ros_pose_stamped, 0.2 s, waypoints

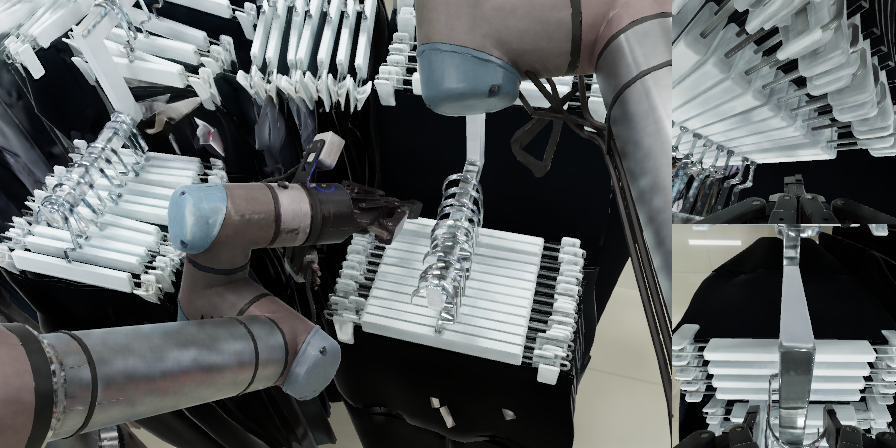R 611 29 1373, 57 0 -82, 0 100 0, 54. L 476 103 1179, 59 -62 -51, 63 76 -18, 1. Camera -37 -91 1860, 53 33 -78, 33 -93 -17
right_pose: {position: {x: 0.6107, y: 0.0294, z: 1.3731}, orientation: {x: -0.001, y: 0.954, z: -0.001, w: 0.299}}
right_gripper: {position: 0.0540}
left_pose: {position: {x: 0.4762, y: 0.1029, z: 1.1786}, orientation: {x: 0.254, y: 0.832, z: -0.241, w: 0.430}}
left_gripper: {position: 0.0008}

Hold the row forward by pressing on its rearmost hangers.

right_pose: {position: {x: 0.6104, y: 0.0243, z: 1.3952}, orientation: {x: -0.001, y: 0.954, z: -0.001, w: 0.300}}
right_gripper: {position: 0.0438}
left_pose: {position: {x: 0.4762, y: 0.1028, z: 1.1786}, orientation: {x: 0.254, y: 0.832, z: -0.241, w: 0.430}}
left_gripper: {position: 0.0004}
